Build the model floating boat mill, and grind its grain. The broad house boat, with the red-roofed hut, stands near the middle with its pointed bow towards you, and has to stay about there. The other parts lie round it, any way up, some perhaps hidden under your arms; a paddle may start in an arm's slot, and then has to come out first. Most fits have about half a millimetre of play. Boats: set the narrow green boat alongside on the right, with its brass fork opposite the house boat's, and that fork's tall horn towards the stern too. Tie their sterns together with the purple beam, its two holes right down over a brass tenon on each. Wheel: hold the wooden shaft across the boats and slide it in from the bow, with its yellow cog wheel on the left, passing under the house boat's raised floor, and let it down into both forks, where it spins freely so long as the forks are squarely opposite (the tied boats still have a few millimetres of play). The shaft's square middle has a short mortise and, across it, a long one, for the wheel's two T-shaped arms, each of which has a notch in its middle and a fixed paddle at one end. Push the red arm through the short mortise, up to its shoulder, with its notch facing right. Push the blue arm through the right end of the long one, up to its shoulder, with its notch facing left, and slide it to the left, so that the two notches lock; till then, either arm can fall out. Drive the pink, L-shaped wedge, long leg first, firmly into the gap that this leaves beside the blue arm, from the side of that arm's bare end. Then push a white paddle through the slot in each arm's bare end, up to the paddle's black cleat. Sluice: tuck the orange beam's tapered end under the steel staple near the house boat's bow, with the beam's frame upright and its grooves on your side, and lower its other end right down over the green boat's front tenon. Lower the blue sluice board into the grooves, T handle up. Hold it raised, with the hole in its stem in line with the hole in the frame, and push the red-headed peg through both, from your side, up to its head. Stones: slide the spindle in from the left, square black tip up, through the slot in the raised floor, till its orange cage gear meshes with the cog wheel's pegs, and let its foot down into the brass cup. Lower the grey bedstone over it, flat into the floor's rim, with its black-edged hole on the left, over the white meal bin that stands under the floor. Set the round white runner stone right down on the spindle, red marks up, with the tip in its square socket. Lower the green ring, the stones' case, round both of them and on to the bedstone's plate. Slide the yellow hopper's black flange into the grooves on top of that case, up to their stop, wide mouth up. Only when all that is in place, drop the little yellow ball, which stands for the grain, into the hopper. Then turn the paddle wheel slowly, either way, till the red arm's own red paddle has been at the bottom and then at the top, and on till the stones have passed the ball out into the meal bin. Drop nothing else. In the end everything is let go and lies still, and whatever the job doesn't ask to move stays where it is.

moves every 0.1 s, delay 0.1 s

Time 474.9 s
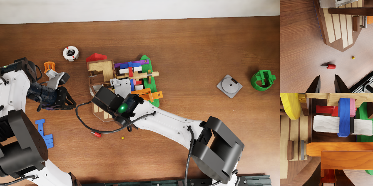C568 R492704322505586551598486514011 L443700317554584499584446494017

R498502499
hold
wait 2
R497501500
R496501499500500502490
R495502499
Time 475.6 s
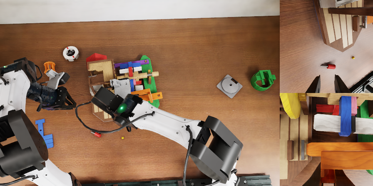C568 R491705323504586551598487514011 L443700317554584499584446494017

R496502498
R497503498
R496502498
R496501499499500501490
R495501499
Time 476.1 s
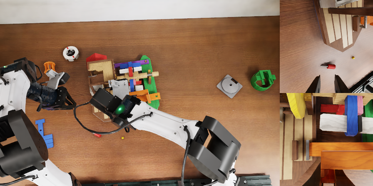C568 R490705322503586551598488514011 L443700317554584499584446494017

R497501499
R498501500
hold
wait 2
R497500500
R494501499500500501490
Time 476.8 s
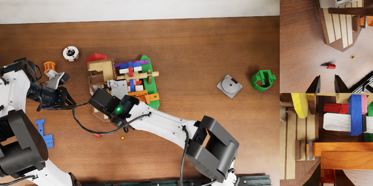C568 R489706322503586550598489514011 L443700317554584499584446494017

R492501499
R494501499
R497501499
hold
hold
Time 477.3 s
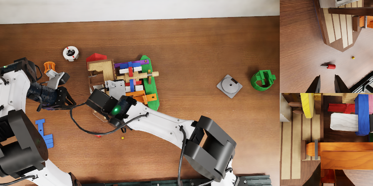C568 R487706321502586550599490514011 L443700317554584499584446494017

hold
R501501501499500502508
R501501501
R502502501499500504500
R504503501499500505500
R504503500499500505500
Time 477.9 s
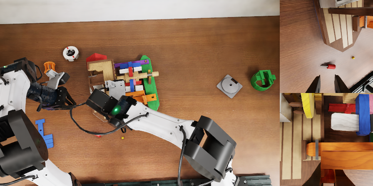C568 R486706321501586550599491514011 L443700317554584499584446494017

R503503499498499504500
R502503499498499503500
R502502499498499503500
R502502499498499503500
R502502499498499503500
R502502499498499503500
R502502499498499503500
R505507495496500501500
R507511492494501500500
R509513490493501499500
R511515490492502498500
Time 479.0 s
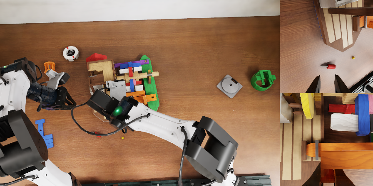C568 R487706322500586551599492513011 L443700317554584499584446494017

R512517489492502497500
R513518488491502497500
R513520487490502496500
R515522485489502495500
R514523486490502495500
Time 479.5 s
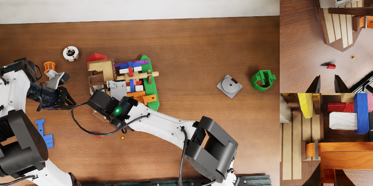C568 R487706321501586550599493511011 L443700317554584499584446494017

R514522487491501495500
R515522488491501495500
R515522488491501495500
R515522488491501495500
R515522488491501495500
R514522488491501495500
R514522488491501495500
R514522488491501495500
R514522489491501495500
R514522489491500495500
R513522488491500495500
R513522487491500495500
R507511495494499499500
R501500503497499502500
R501501502496499502500
